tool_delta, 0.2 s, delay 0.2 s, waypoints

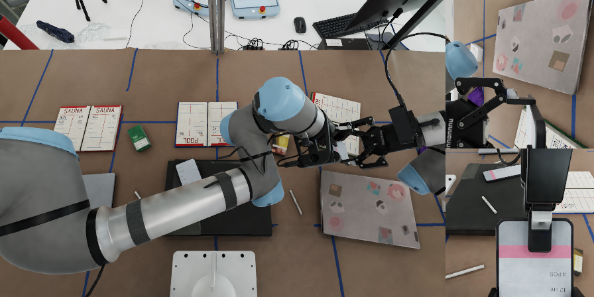R 359 533 196, -69 72 0, -1 -2 100, 76. L 316 491 199, 71 71 0, -71 71 0, 10. Camera 691, 1 94 35, 100 -1 0

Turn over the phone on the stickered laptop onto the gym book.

R485508499500500500460 L507528436500500502578
